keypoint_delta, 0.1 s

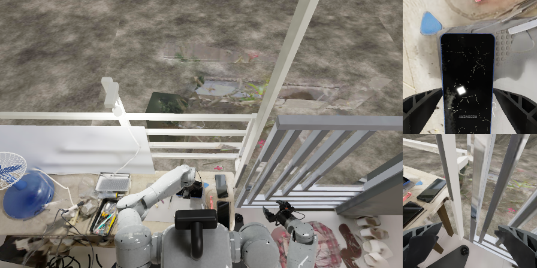R 401 1319 365, -33 60 73, 91 1 41, 79. L -43 1432 482, 4 100 0, -13 0 -99, 71. Camera 1465, 2 85 52, 100 -2 0

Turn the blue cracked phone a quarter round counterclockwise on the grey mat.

L501502501502501515498501484
